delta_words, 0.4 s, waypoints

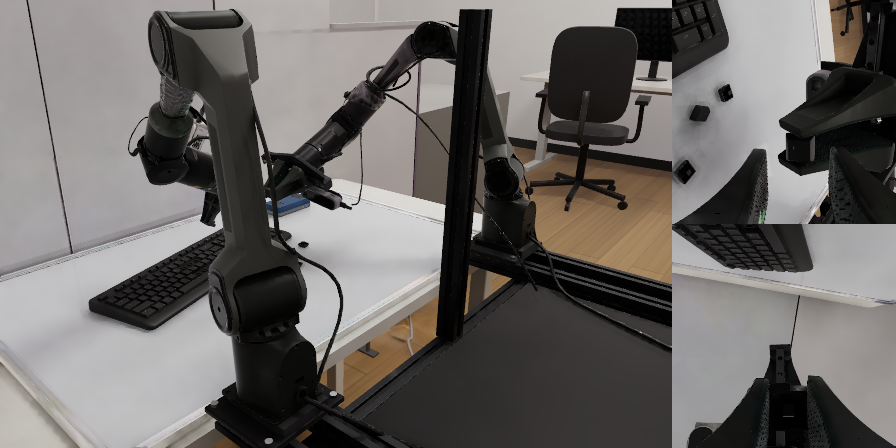R -120 326 997, -61 41 -68, 78 17 -60, 16. L -155 305 961, 44 45 77, 41 -87 28, 27. Camera 480, 0 36 93, 100 0 0

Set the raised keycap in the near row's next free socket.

R left 5 up 6 near 4 tipnear 2 tipleft 1 close 5 L right 8 up 2 near 1 cw 1 tipright 1 open 1
